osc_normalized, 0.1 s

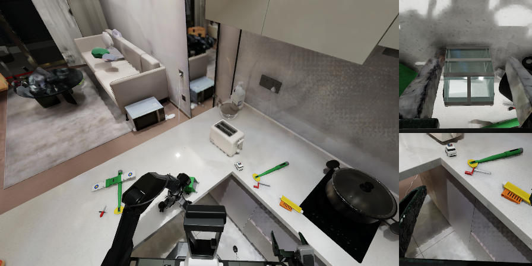R 132 -329 216, 98 2 -18, 2 -100 -1, 101. L 324 172 25, 11 18 -98, -83 56 1, 65. Camera -50 2 966, 70 3 -72, 4 -100 0

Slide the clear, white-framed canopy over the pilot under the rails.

[0.000, 0.000, 0.000, 0.000, 0.000, 0.000, -1.00, -0.007, -0.013, 0.054, 0.000, 0.000, 0.000, -0.30]
